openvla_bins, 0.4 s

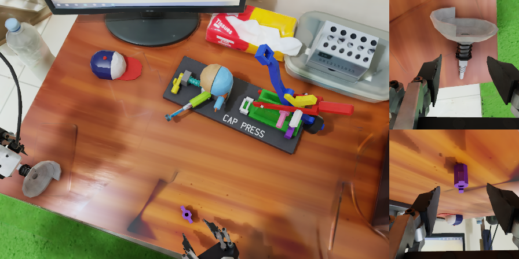R 1 208 762, -38 -35 86, -85 51 -16, 49. L -371 72 762, 6 34 94, -47 84 -27, 49. Camera 842, 0 -31 -95

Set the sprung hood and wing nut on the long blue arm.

128 128 128 128 128 128 139 124 129 128 129 127 130 138
